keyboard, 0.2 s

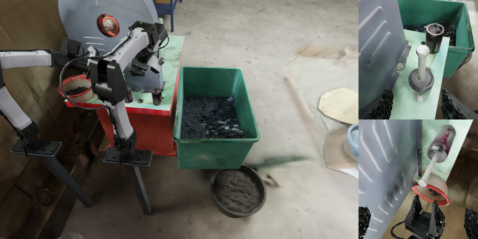R -200 546 813, -50 75 43, -14 41 -90, 93. L -357 617 849, 86 49 15, 17 2 -99, 49. Camera 1258, 0 75 66, 100 0 0

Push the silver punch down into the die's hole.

L> d1
